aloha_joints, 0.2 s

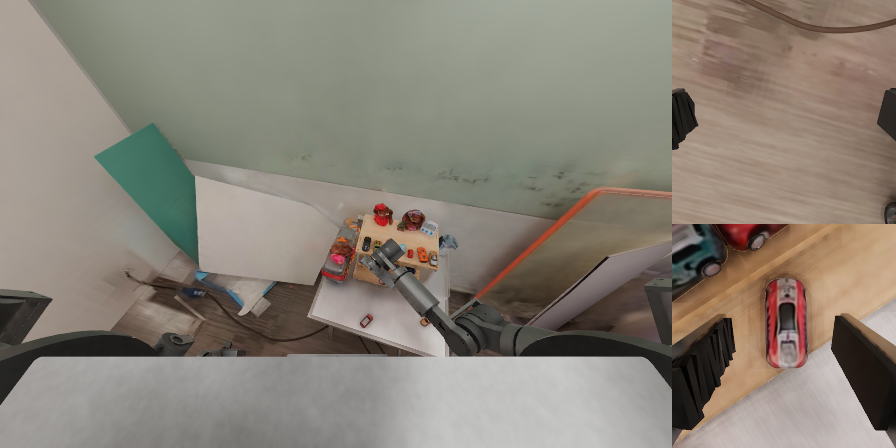R joints 122 -96 -100 -49 -32 81 82, 525 -219 64, 29 -33 -90, -75 -67 0, 50. L joints 75 83 -163 -2 83 6 -25, 263 529 -272, 21 0 -98, 0 -100 1, 96. Torso joints 198. Base. Camera 63 2 1006, 64 0 -77, 0 -100 0
[1.313, 1.451, -2.837, -0.043, 1.452, 0.099, -0.445, 1.00, 2.129, -1.684, -1.754, -0.854, -0.557, 1.408, 1.428, 0.52, 0.198, 0.000, 0.000, 0.000]

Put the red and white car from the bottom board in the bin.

[1.313, 1.451, -2.837, -0.043, 1.452, 0.099, -0.445, 0.99, 2.133, -1.680, -1.757, -0.814, -0.555, 1.371, 1.441, 0.53, 0.198, 0.000, 0.000, -0.001]
